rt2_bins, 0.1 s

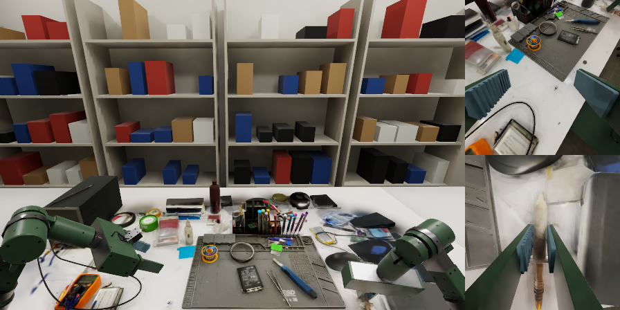R 591 -376 22, 41 -8 -91, -18 -98 0, 17. L 595 215 151, 44 -54 -72, -78 -63 0, 86. Base. Camera 123 -2 594, 95 0 -32, -1 -100 0

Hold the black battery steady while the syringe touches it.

0 129 128 128 128 127 128 255 128 130 129 128 128 131 1 128 128 128
